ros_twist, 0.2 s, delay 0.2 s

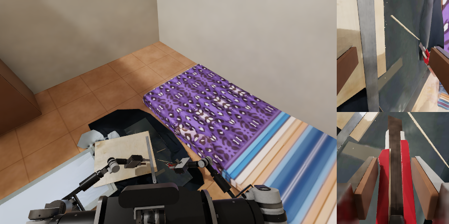R 405 -92 63, 23 71 -67, 71 -59 -38, 27. L 447 115 84, 15 -78 -61, 11 -60 79, 59. Camera -41 -53 1352, 62 -3 -79, -7 -100 -2

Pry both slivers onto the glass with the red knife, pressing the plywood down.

right_twist: {linear: {x: -0.064, y: -0.008, z: -0.006}, angular: {x: -0.07, y: -0.47, z: 0.42}}
right_gripper: {position: 0.000}
left_twist: {linear: {x: 0.000, y: 0.000, z: 0.000}, angular: {x: 0.00, y: 0.00, z: 0.00}}
left_gripper: {position: 0.060}
